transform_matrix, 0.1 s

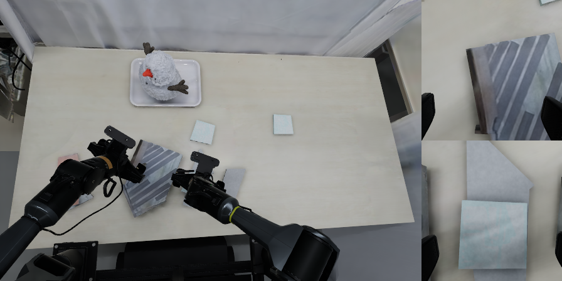R 227 -66 80, 20 -7 -98, -31 -95 0, 99. L 290 144 152, 35 -23 -91, -55 -84 0, 94. Camera 154 -1 871, 25 -13 -96, -1 -99 13
right matrix: 0.930 -0.309 0.201 0.227 -0.301 -0.951 -0.070 -0.066 0.213 0.004 -0.977 0.080; gripper: 0.099
left matrix: 0.758 -0.550 0.350 0.290 -0.498 -0.835 -0.234 0.144 0.420 0.003 -0.907 0.152; gripper: 0.094

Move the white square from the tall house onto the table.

right matrix: 0.930 -0.305 0.204 0.227 -0.300 -0.952 -0.055 -0.063 0.211 -0.010 -0.977 0.045; gripper: 0.100
left gripper: 0.096
